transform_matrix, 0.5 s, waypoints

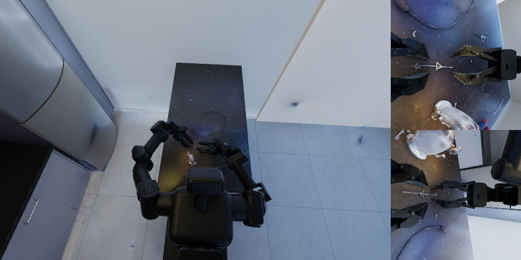R 469 27 39, 31 85 -44, 94 -34 0, 35. L 488 84 12, -24 -65 -72, -94 35 1, 25. Camera -88 28 1307, 48 2 -88, 6 -100 1
right matrix: 0.152 0.940 0.306 0.469 0.409 -0.342 0.846 0.027 0.900 -0.003 -0.436 0.039; gripper: 0.035
left matrix: -0.244 -0.938 -0.244 0.488 -0.676 0.345 -0.651 0.084 0.695 0.006 -0.718 0.012; gripper: 0.025

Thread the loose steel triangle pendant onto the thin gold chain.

right matrix: 0.153 0.940 0.306 0.459 0.409 -0.342 0.846 0.000 0.900 -0.005 -0.436 0.077
left matrix: -0.245 -0.938 -0.245 0.498 -0.676 0.346 -0.650 0.116 0.695 0.007 -0.719 0.068; gripper: 0.026
